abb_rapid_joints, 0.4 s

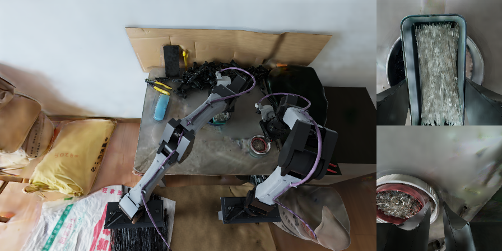R joints -24 105 63 -42 -6 -43, 283 -360 16, 15 6 -99, 33 -94 -1, 15. L joints -45 150 141 -57 -23 -39, 439 -141 55, 55 1 -83, 0 -100 -2, 64. Camera -45 19 857, 45 -1 -89, -4 -100 0
T_ROB_R: MoveAbsJ [-23.7,104.8,63.0,-41.7,-6.4,-42.9], vmax, fine, tool0;
T_ROB_R: g_MoveTo 15.5;
T_ROB_L: MoveAbsJ [-44.9,149.6,141.0,-56.9,-23.5,-39.5], vmax, fine, tool0;
T_ROB_L: g_MoveTo 63.7;

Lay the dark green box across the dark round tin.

T_ROB_R: g_MoveTo 15.1;
T_ROB_L: MoveAbsJ [-44.8,149.1,138.9,-55.8,-23.2,-39.6], vmax, fine, tool0;
T_ROB_L: g_MoveTo 22.6;
